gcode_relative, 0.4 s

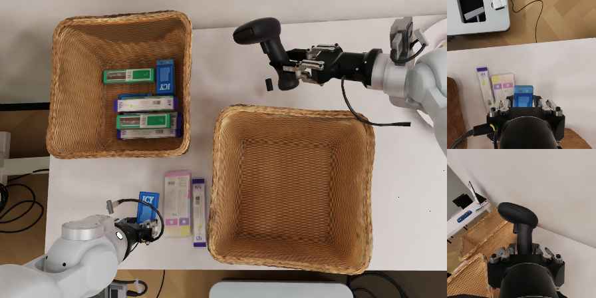R 721 10 181, 29 87 -40, 71 -48 -52, 35. L 402 304 75, 19 -2 -98, 7 100 0, 43. Camera 433 45 905, 15 10 -98, 0 -99 -10

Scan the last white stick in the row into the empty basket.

T1 G91 G1 X0.0 Y0.0 Z0.0 A0.0 B0.0 C0.0 S0.0
T2 G91 G1 X39.0 Y-22.8 Z99.0 A-5.6 B-8.8 C-7.5 S38.7
